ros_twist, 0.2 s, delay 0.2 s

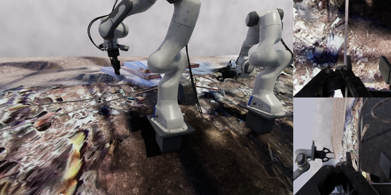R 424 -293 249, 28 96 -3, 8 -5 -100, 46. L 306 594 329, 2 -13 -99, -99 -17 0, 44. Camera -756 683 533, 91 -25 -34, -27 -96 0

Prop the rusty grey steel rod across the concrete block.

right_twist: {linear: {x: 0.004, y: -0.001, z: -0.001}, angular: {x: 0.03, y: -0.02, z: -0.02}}
right_gripper: {position: 0.045}
left_twist: {linear: {x: 0.000, y: 0.000, z: 0.000}, angular: {x: 0.00, y: 0.00, z: 0.00}}
left_gripper: {position: 0.044}
